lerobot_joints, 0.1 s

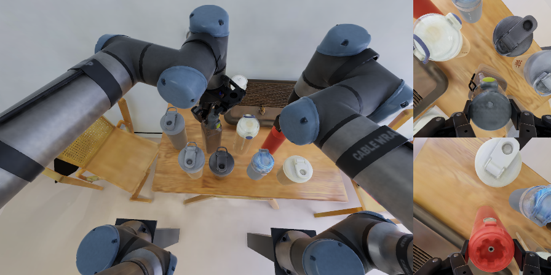R joints -63 -77 -117 -77 90 171, 401 -240 221, -1 0 -100, -59 81 1, 63. L joints -109 -89 -101 -80 90 112, 408 18 252, -1 0 -100, -74 67 1, 56. Camera 71 -2 752, 45 6 -89, 6 -100 -3
{"right_j1.pos": -62.6, "right_j2.pos": -76.9, "right_j3.pos": -116.6, "right_j4.pos": -76.7, "right_j5.pos": 90.3, "right_j6.pos": 171.4, "right_grip.pos": 72, "left_j1.pos": -109.3, "left_j2.pos": -89.1, "left_j3.pos": -101.2, "left_j4.pos": -79.8, "left_j5.pos": 90.2, "left_j6.pos": 112.5, "left_grip.pos": 64}

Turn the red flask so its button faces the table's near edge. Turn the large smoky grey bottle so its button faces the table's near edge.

{"right_j1.pos": -62.3, "right_j2.pos": -77.0, "right_j3.pos": -116.7, "right_j4.pos": -76.5, "right_j5.pos": 89.9, "right_j6.pos": 203.9, "right_grip.pos": 27, "left_j1.pos": -109.4, "left_j2.pos": -89.1, "left_j3.pos": -101.3, "left_j4.pos": -79.6, "left_j5.pos": 90.2, "left_j6.pos": 149.9, "left_grip.pos": 18}
